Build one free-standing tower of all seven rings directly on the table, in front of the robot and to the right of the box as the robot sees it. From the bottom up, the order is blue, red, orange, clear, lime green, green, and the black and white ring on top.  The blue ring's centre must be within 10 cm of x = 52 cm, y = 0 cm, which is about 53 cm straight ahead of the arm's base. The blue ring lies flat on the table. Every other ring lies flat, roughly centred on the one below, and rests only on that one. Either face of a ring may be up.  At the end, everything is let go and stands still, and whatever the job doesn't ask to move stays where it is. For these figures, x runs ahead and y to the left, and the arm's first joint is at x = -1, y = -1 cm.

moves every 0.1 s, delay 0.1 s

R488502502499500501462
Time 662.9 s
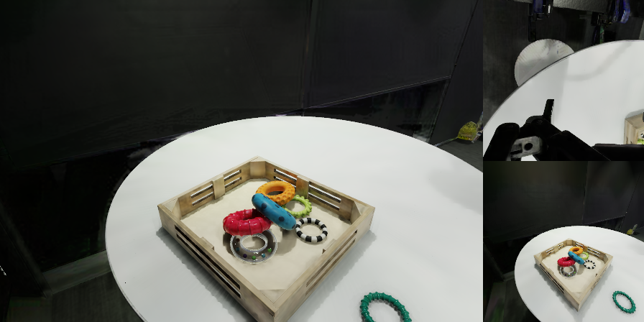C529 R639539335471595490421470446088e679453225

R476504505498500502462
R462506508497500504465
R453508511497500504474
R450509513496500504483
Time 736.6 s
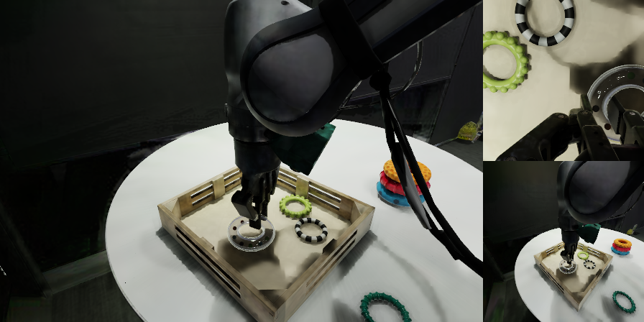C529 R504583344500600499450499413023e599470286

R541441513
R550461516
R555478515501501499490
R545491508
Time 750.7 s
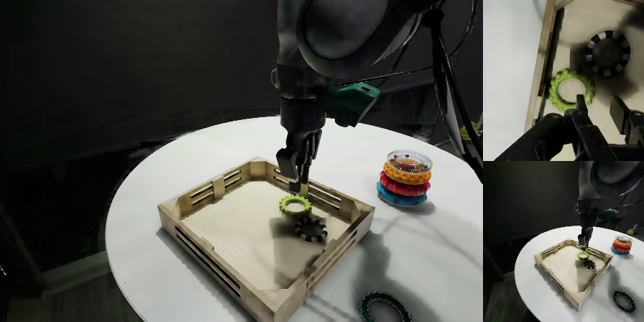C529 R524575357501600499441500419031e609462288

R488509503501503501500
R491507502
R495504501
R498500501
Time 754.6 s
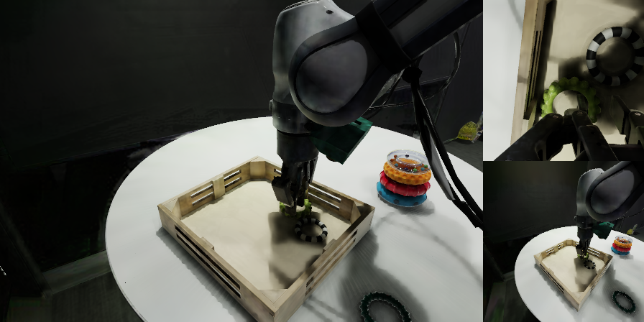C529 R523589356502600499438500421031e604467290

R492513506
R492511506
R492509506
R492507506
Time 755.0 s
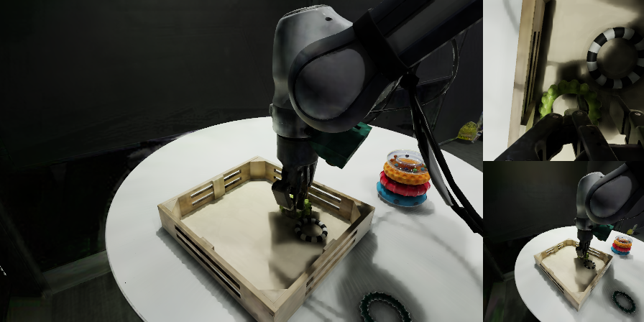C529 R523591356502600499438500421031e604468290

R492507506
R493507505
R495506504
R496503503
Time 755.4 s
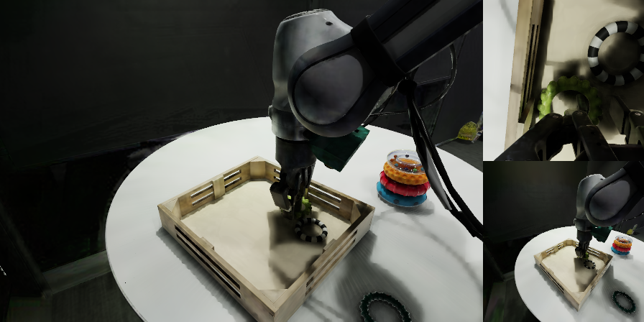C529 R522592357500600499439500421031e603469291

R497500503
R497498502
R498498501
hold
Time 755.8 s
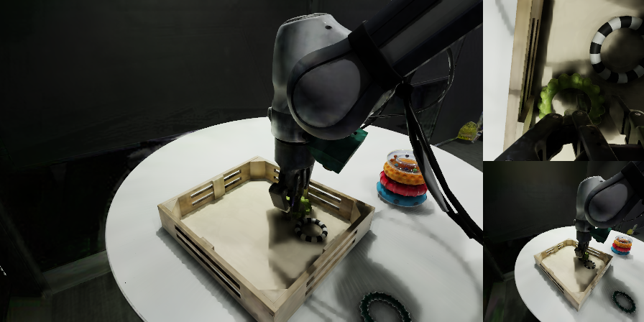C529 R521593357499600500439499421031e603469291

hold
hold
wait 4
R501499500500500499469
R501499500500500499469
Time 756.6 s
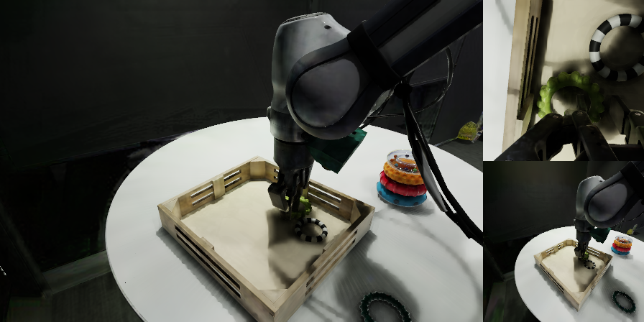C529 R521593357499600500439499421029e603470291

R501499500500500499472
R501499500500500499481
R501500500500500499486
R501500500500500499486
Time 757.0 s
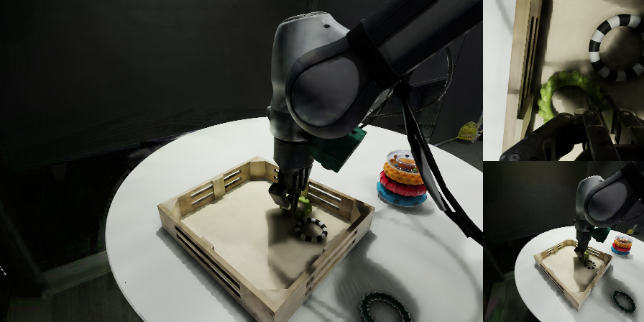C529 R521593357500600499439499421014e603470291

R501500500501500500486
hold
hold
hold
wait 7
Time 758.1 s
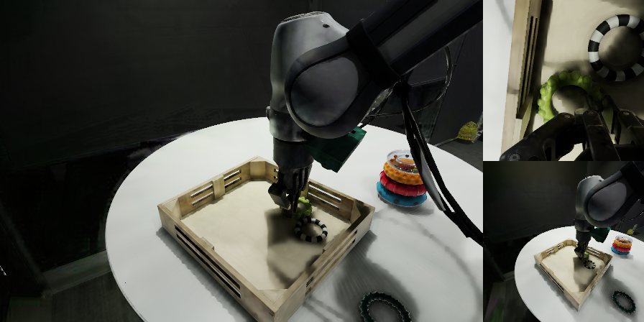C529 R521593357500600500439500421014e603470291

hold
hold
hold
hold
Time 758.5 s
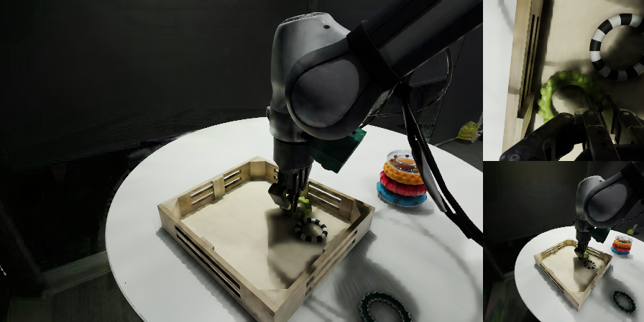C529 R521593358500600500439500421014e603469291

R501491499
R501481499
R501462499
R502444498
R512432497
R520425498498501498490
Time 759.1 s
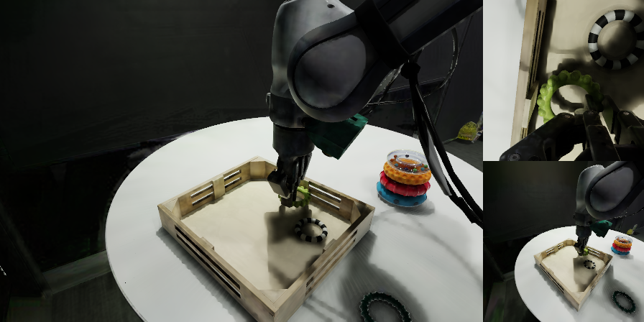C529 R520584359498600502439500421014e606466289

R538434501498501498490
R552446502498501498490
R559466502497500498490
R560480500497499498490
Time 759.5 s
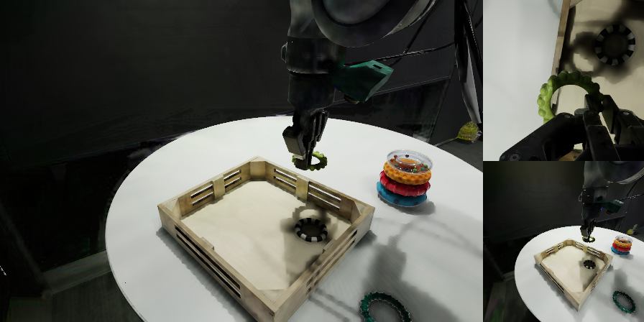C529 R529565361499600503437501422014e615458285

R557488499497498499490
R555491499497497499490
R552491500498497500490
R550490501499497500490
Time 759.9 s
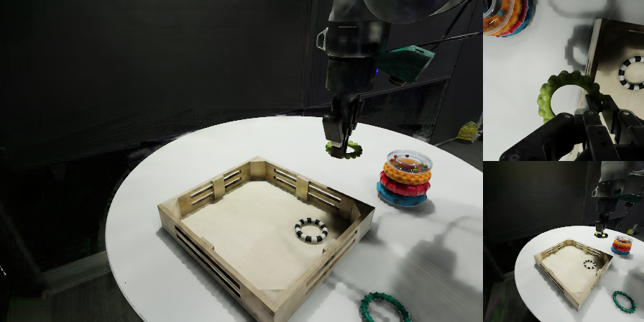C529 R546562363501600501436501423014e624452282

R549489502499497501490
R549489503499497501490
R548489504500497502490
R546492505500497502490
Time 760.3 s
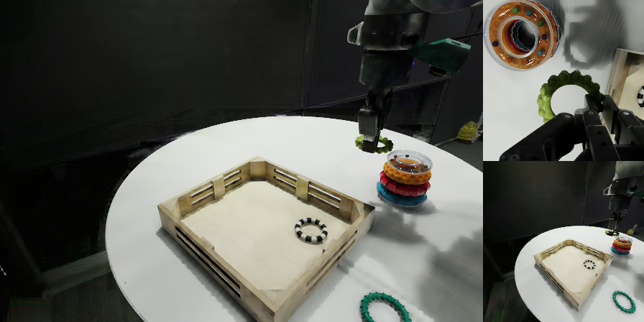C529 R561560364502600500436501423014e632449280

R541494504500496502490
R535496503500496502490
R528496502500497501490
R522496502500497501490
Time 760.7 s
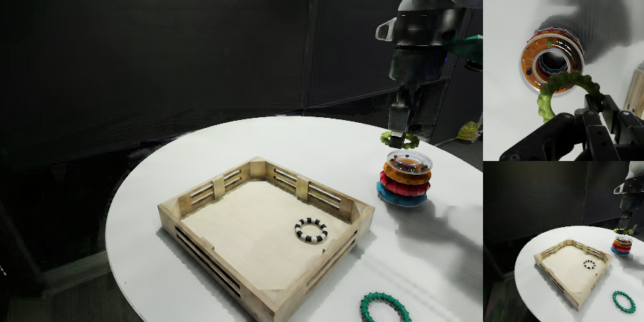C529 R573560366501600500437500423014e638446277

R513496502500497501490
R509498502500497501490
R507501503501497501490
R507503503501497501490
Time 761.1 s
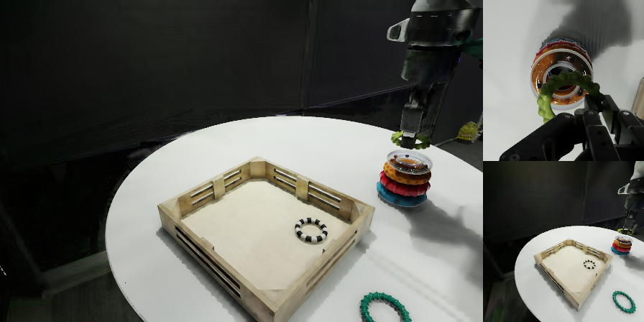C529 R578561366501600499437500423014e640446276

R507503503501497501490
R507503504500497501490
R507502504
R506501505
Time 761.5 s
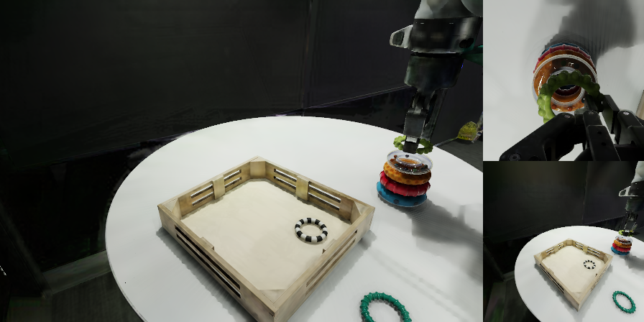C529 R580563366501600500437501422014e640446277

R503499505
R501498504
R500497504
R500496504
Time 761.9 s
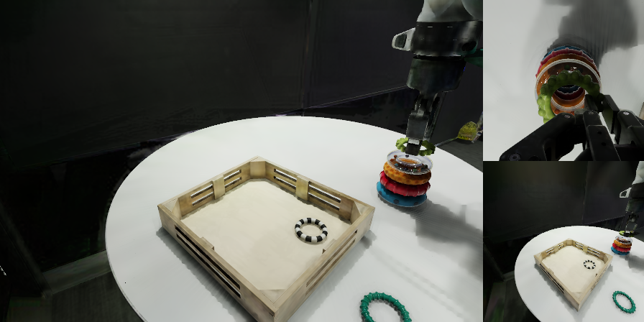C529 R581564366501600500437501422014e641446277

R500496504
R500496504
R499496504
R499496503
R497497501
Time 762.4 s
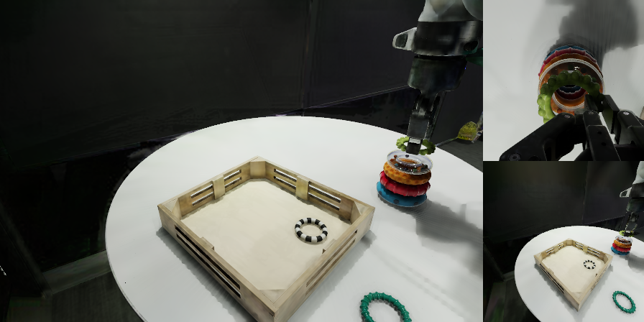C529 R582564367501600500439501421014e641446277

R496497500
R496498500
R497499500
hold
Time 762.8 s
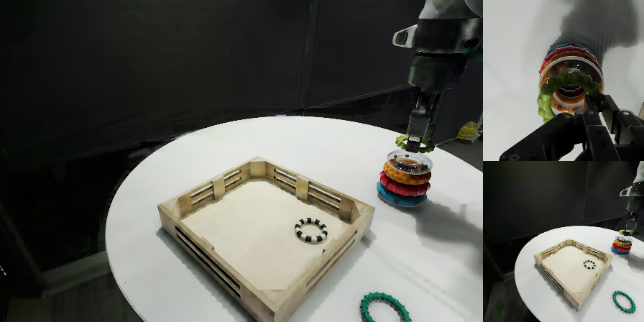C529 R581563367500600500439501421014e641445276

hold
hold
hold
hold
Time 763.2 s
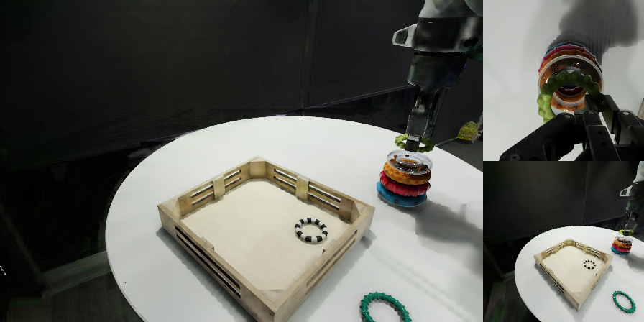C529 R581563367500600500439500421014e641446277

R500505499
R500508499
R501511499
R501512499
R500513500
R500514500
R500511501
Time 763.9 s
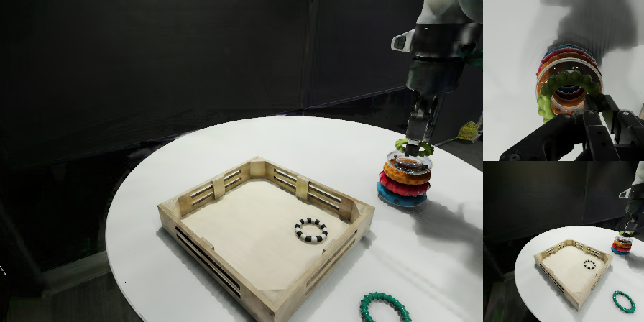C529 R581565366501600499439500421014e640446277

R499509502
R499506502
R499505502
R499504502
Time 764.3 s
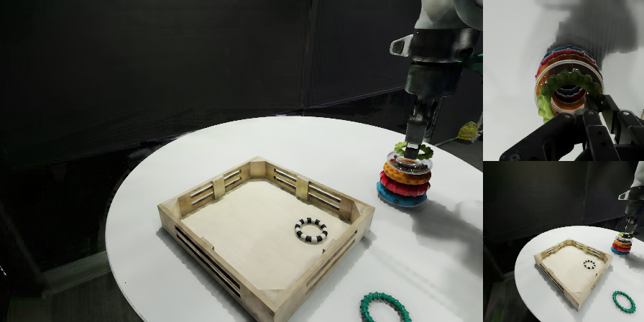C529 R581566366501600498439499421014e639446278

R499504502
R500504501
R500504499
R501503498
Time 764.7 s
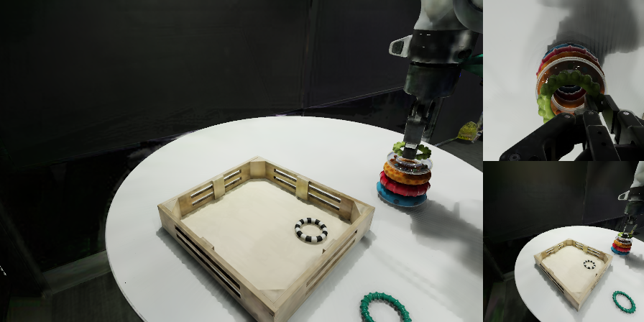C529 R581567367501600500439500421014e639446278

R501501498
hold
hold
hold
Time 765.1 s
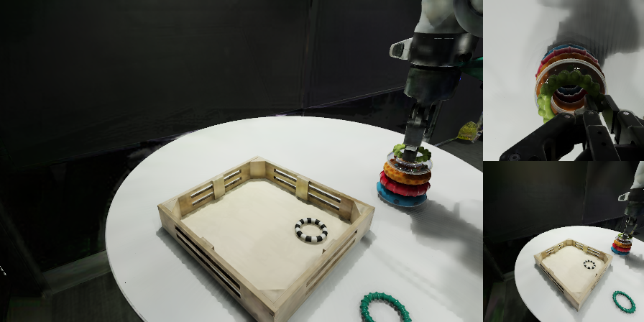C529 R581568367500600500439500421014e639446278

hold
hold
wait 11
R500500500500500500518
R500500500500500500518
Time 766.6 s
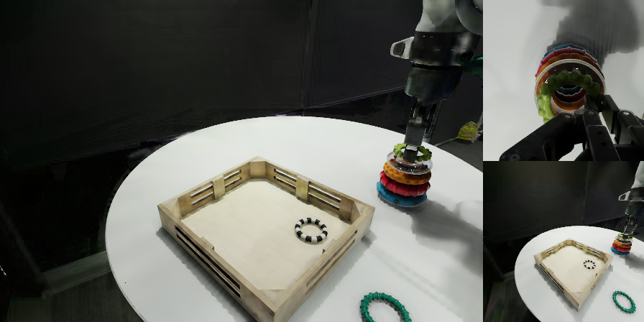C529 R581568366500600500439500421014e639446278

R500500500500500500518
R500500500500500500510
hold
hold
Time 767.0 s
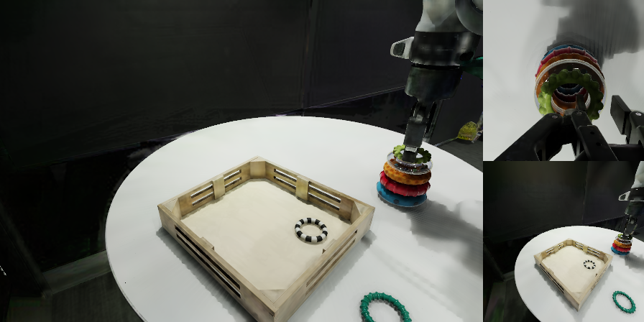C529 R581567366500600500439500421032e640446278

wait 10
R500488500
R500476500
R493472487
R486473474
R483478469
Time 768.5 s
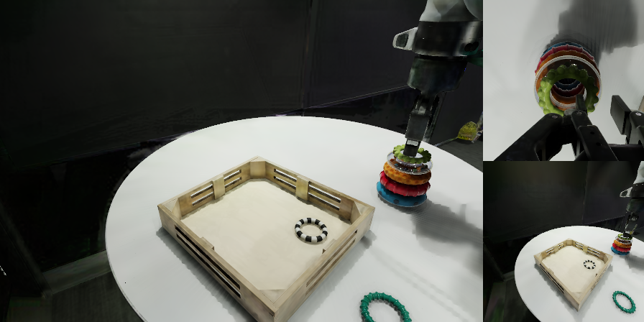C529 R580563365499600500439499420032e642445276

R481490462
R482499459500502497500
R483506457500502497500
R489505468501502497500
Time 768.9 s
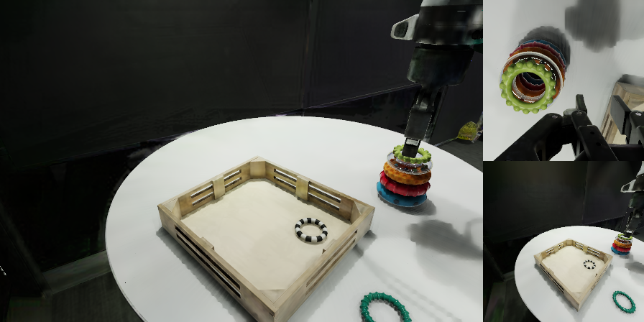C529 R573559357497600499440498420032e644444272

R488505470501503497500
R486505469502503498500
R482507465502503498500
R485505473503502499500
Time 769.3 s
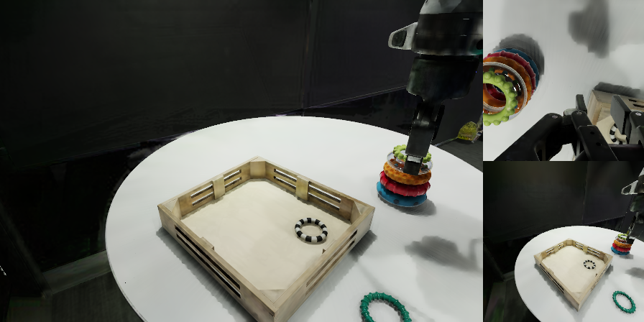C529 R568561344499600498440498420032e645443269

R484506472503502499500
R483506471503502499500
R481507466502502499500
R485505474502502499500
